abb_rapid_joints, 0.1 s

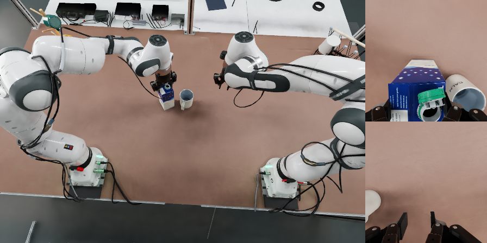R joints 26 0 13 -129 1 129 48, 398 -195 211, 0 0 -100, -15 -99 0, 40. L joints -11 12 -37 -122 8 131 -84, 388 126 179, -1 0 -100, 53 -85 0, 70. Camera -175 4 1117, 37 1 -93, 6 -100 1
T_ROB_R: MoveAbsJ [26.5,0.2,12.8,-129.4,1.0,129.3,48.1], vmax, fine, tool0;
T_ROB_R: g_MoveTo 39.9;
T_ROB_L: MoveAbsJ [-10.6,11.7,-37.1,-122.4,8.3,130.6,-84.0], vmax, fine, tool0;
T_ROB_L: g_MoveTo 70.0;

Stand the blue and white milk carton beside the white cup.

T_ROB_R: g_MoveTo 39.8;
T_ROB_L: MoveAbsJ [-11.4,12.5,-36.5,-121.9,9.1,130.9,-84.9], vmax, fine, tool0;
T_ROB_L: g_MoveTo 30.0;
